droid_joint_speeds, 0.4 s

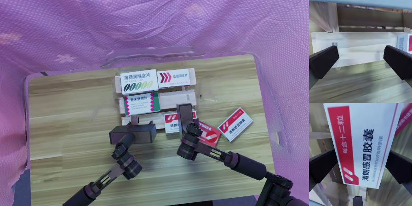R joints -72 99 -150 89 0 -98 -30, 453 -89 65, 23 1 -97, -97 -2 -23, 79. L joints -98 -95 146 -99 8 84 -54, 457 75 67, 38 -22 -90, -7 -97 21, 80. Camera 323 35 1099, 21 -2 -98, -10 -99 0

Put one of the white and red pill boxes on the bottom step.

[0.01, 0.01, -0.01, 0.10, 0.00, -0.11, 0.01, 0.01, -0.01, 0.00, 0.00, -0.01, 0.00, 0.01, 0.00, 0.00]
